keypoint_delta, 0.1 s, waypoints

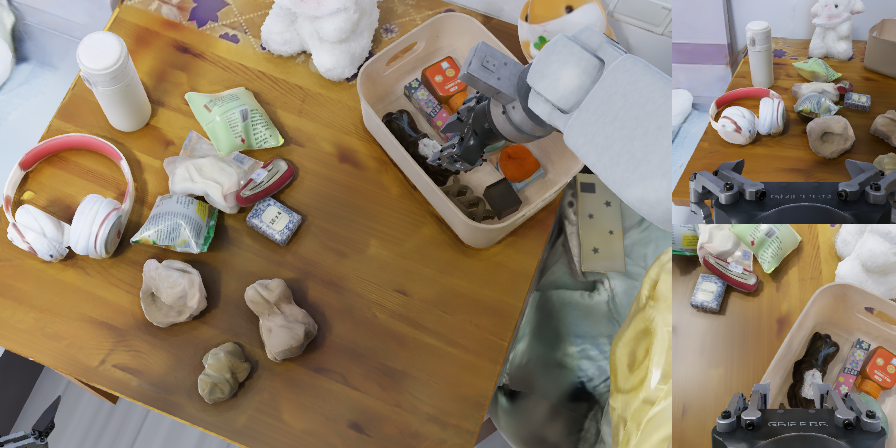R 131 1008 484, -35 91 21, 41 -5 91, 43. L -355 968 173, 24 58 78, 96 0 -29, 102. Camera 1156, 0 94 35, 100 0 0

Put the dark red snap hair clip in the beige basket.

R432493481516510498478485519 L500500500504500499496500501
